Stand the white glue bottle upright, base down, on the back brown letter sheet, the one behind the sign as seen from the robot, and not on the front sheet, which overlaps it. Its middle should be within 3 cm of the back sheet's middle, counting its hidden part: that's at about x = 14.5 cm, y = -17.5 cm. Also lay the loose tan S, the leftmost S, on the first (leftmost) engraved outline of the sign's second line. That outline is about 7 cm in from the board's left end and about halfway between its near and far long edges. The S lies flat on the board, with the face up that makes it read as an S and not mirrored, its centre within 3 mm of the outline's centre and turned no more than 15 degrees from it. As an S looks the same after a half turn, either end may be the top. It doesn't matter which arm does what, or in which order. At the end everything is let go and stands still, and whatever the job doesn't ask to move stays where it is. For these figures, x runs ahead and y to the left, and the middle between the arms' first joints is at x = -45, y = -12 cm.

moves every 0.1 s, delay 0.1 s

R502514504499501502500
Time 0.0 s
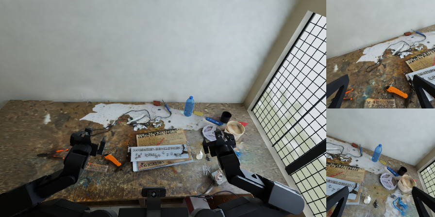C545 R571664362497532595594468514099e637676291 L422664359497535593595530491099e360676284

R503530509497502504500
R504543509494502503500
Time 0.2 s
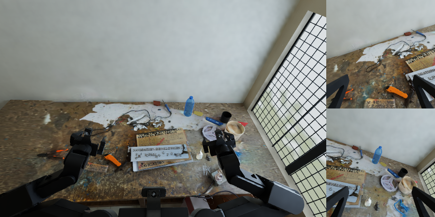C545 R570665363496531595595470513099e638677292 L422664359497535593595530491099e360676284

R505544508494502503500
R506542507494502503500
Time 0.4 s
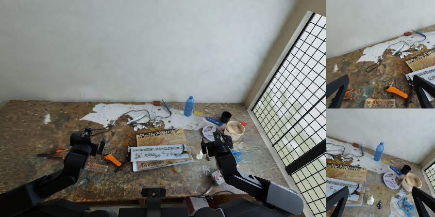C545 R571672365496533594595473513099e638678291 L422664359497535593595530491099e360676284

R505542507493502503500
R506541507494503503495
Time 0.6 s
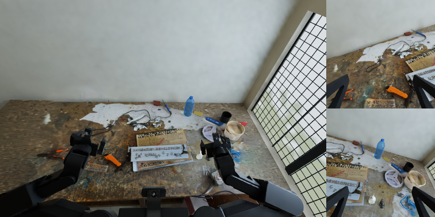C545 R572679367496535594596476513099e638679291 L422664359497535593595530491099e360676284

R505543508494502503495
R505542507494502503500
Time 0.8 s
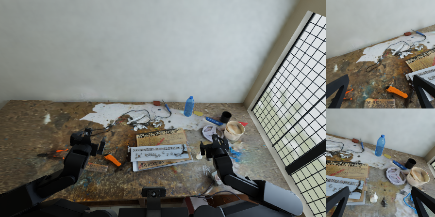C545 R572686369496536593597479512095e638681291 L422664359497535593595530491099e360676284

R507542506493503504500
R506544508493503504500
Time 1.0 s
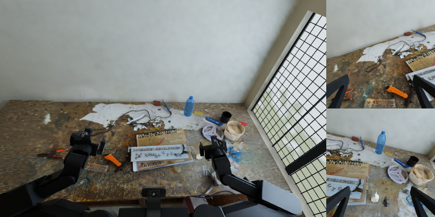C545 R573692371496538592598481512094e638682292 L422664359497535593595530491099e360676284

R507543508493503504500
R508543509493503504495
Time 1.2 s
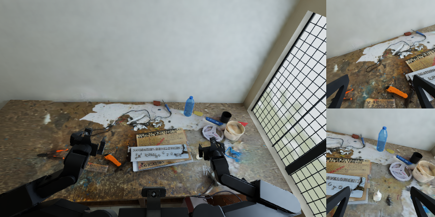C545 R573702373495541591598485512094e638683293 L422664359497535593595530491099e360676284

R509542510494504504495
R508544509493504504500
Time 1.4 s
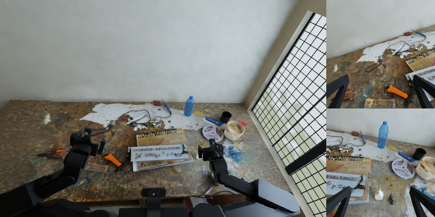C545 R574706374495542591599488511091e638685293 L422664359497535593595530491099e360676284

R507544509493503504500
R507543510494503504500
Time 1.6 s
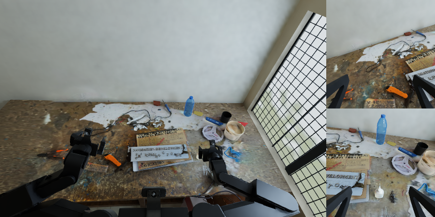C545 R576713376496544590599491508089e638686294 L422664359497535593595530491099e360676284

R505541510494503503500
R503530506494502502500
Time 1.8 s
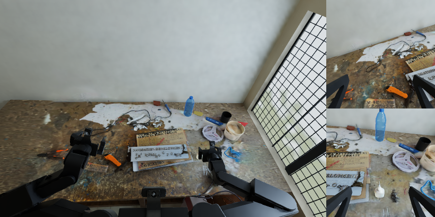C545 R577720378497546589600494507089e638688295 L422664359497535593595530491099e360676284

R502524505495501502500
R503523505497501502500
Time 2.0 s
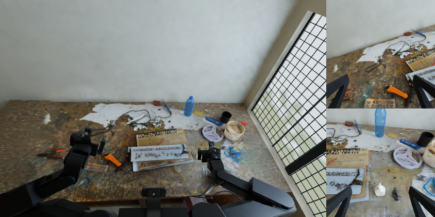C545 R577724379497548588600495507089e637689296 L422664359497535593595530491099e360676284

R503525504496502502500
R502522504496502502500
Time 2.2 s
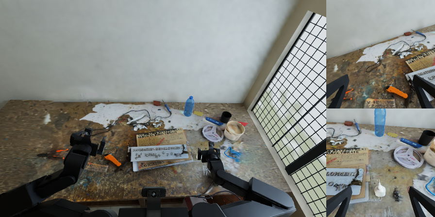C545 R578727380496548587600496506089e637690297 L422664359497535593595530491099e360676284

R501517504497501502500
R502516503497501501500
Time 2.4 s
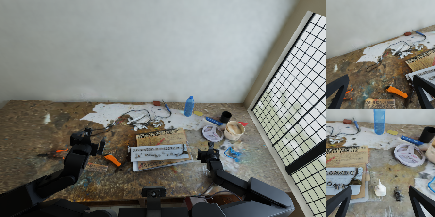C545 R578730381496549587600498506089e637691297 L422664359497535593595530491099e360676284

R502515502497501501500
R501514502497501501500
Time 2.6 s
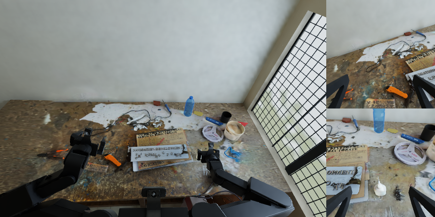C545 R579732381496550587600498505089e637691297 L422664359497535593595530491099e360676284

R501515502497501501500
R500514502
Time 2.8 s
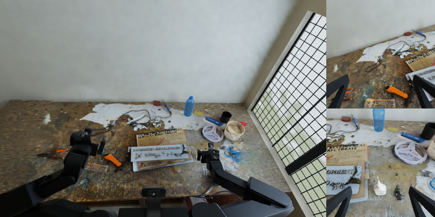C545 R579733382496550586600499505089e637692298 L422664359497535593595530491099e360676284

R500512501497501501500
R500509500
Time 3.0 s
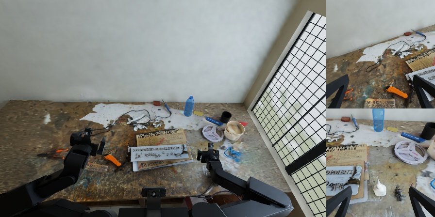C545 R579734382497550586600499505089e637692298 L422664359497535593595530491099e360676284

R499507500
R500507500
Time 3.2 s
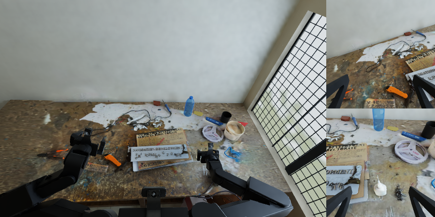C545 R579735382496551586600499505089e637692298 L422664359497535593595530491099e360676284

R499507500
R500507500
R499507500
R500507500
R499507500
R500507500
R499507500
R500507500
R500507500
R500522502498500501495
R500537504498500501495
R502543503496501500494
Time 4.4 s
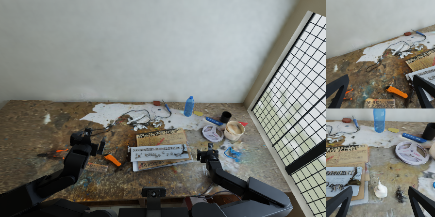C545 R578737383495549587600500505086e637693299 L422664359497535593595530491099e360676284

R501543503496500500493
R502543505497500500494
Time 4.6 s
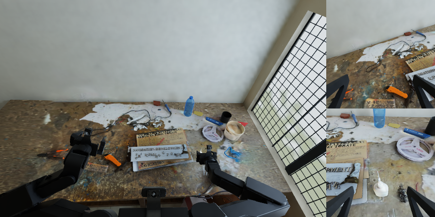C545 R578744384495550587600500506081e636696300 L422664359497535593595530491099e360676284

R503542503496501499500
R502541506496501499500
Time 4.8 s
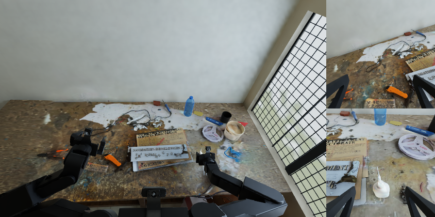C545 R578750385494550586600500506077e635699302 L422664359497535593595530491099e360676284

R501539511
R502536514
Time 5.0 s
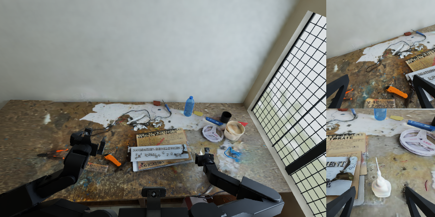C545 R578756387494551586600501507077e634702304 L422664359497535593595530491099e360676284

R503531514
R503518509499501499495
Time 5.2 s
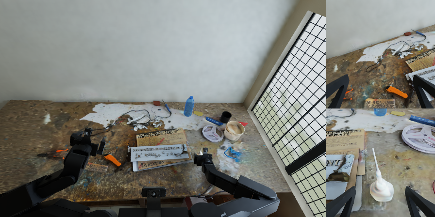C545 R578762390494551586600501506077e633705307 L422664359497535593595530491099e360676284

R503512502499501499495
R501508498499500499492
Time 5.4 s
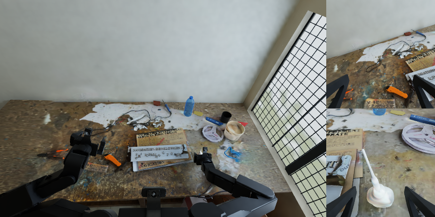C545 R578763392495551586600501506074e632706308 L422664359497535593595530491099e360676284

R501508498498500499492
R501507498498500499492
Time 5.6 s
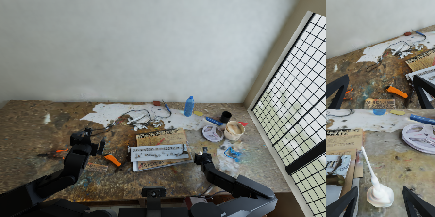C545 R578764392495551586600501506068e632706308 L422664359497535593595530491099e360676284

R501507498499500499492
R501506499499500499492
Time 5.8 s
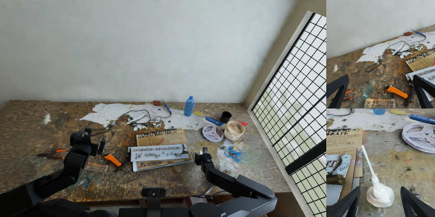C545 R578764392494551586600501506060e632706308 L422664359497535593595530491099e360676284

R501507498499500499492
R502507498499501499492
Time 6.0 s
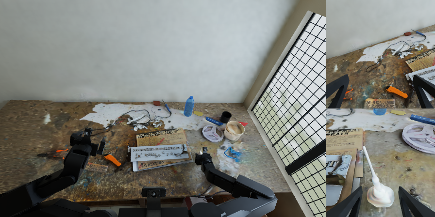C545 R578764392494551586600501506055e632706308 L422664359497535593595530491099e360676284

R502507498498501499492
R501507498498500500492
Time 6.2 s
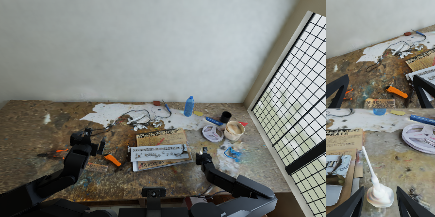C545 R578764392495551586600501506048e632706308 L422664359497535593595530491099e360676284

R500507498499500500492
R502507498499501499492
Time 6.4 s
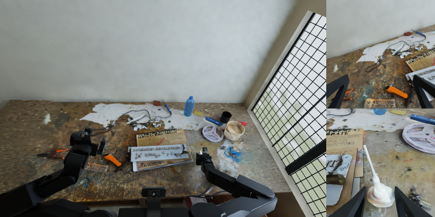C545 R578764392494551586600501507040e632706308 L422664359497535593595530491099e360676284

R502508498498501499492
R501507498498500499492
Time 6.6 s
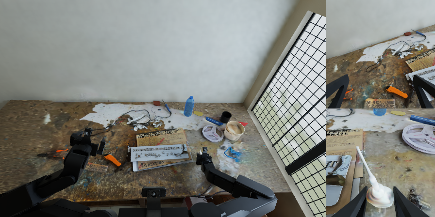C545 R578764392494551586600501506039e632706308 L422664359497535593595530491099e360676284

R500507498498500500495
R501507498498500500495
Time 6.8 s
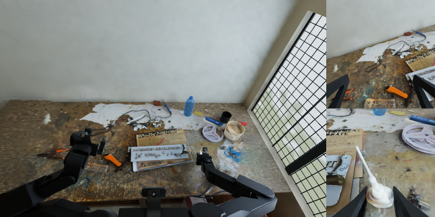C545 R578764392494551586600501506038e632706308 L422664359497535593595530491099e360676284

R500497499498501499506
R499487500
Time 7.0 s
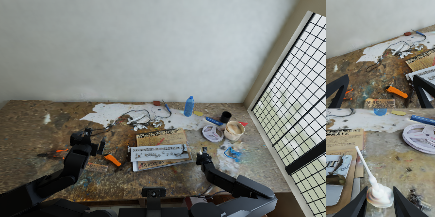C545 R579764392495552585600500506038e632706308 L422664359497535593595530491099e360676284

R495479501
R491472503
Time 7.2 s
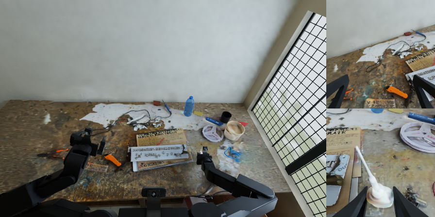C545 R579762392496554584600500505038e632705308 L422664359497535593595530491099e360676284

R493481502
R496492501
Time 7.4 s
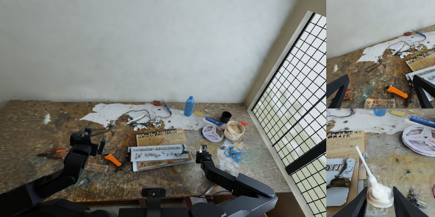C545 R576758392495554584600500506038e632704309 L422664359497535593595530491099e360676284

hold
hold
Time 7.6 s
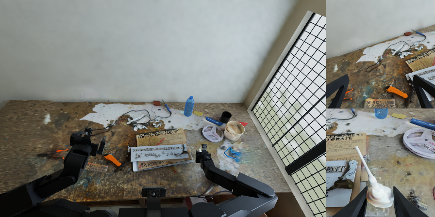C545 R576757392495553585600500506038e632704309 L422664359497535593595530491099e360676284

hold
R488495507
R475491513
R462486518502497502500
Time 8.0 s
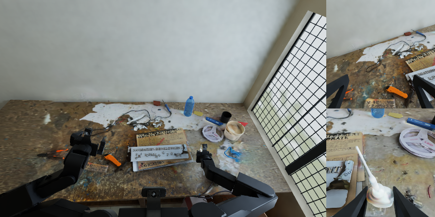C545 R577755393499554584600498503038e631704311 L422664359497535593595530491099e360676284

R456492517501496502500
R463498516
